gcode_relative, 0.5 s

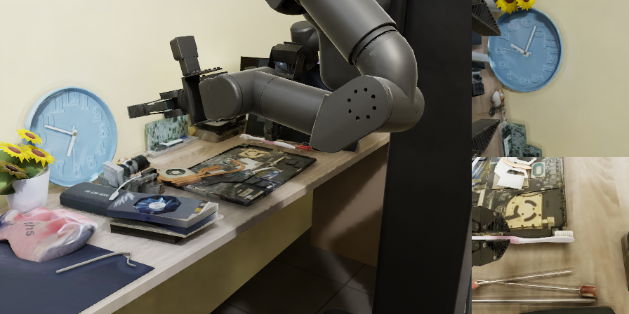R 328 -219 46, -1 34 -94, 2 -94 -34, 10. L 368 228 216, 95 -13 -27, -14 -99 0, 108. Camera -475 995 499, 58 -75 -33, -79 -61 0

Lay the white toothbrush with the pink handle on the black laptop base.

T1 G91 G1 X-30.0 Y30.3 Z-1.6 A0.0 B0.0 C0.4 S0.0
